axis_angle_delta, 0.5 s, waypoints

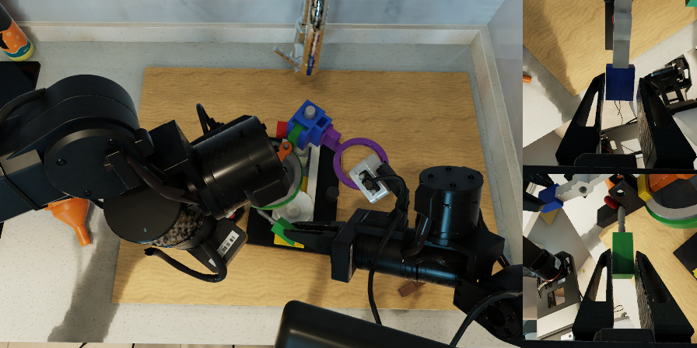R 315 49 197, 2 93 -38, 66 -29 -69, 15. L 282 153 244, 16 -6 -98, -38 -92 -1, 21. Camera 194 62 706, 34 10 -93, 27 -96 0

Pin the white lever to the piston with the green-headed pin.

right position: -0.1 0.1 0.1; gripper: 0.0
left position: 0.2 0.4 -0.1; rotation: 0.01 -0.99 0.12 1.5; gripper: 0.9
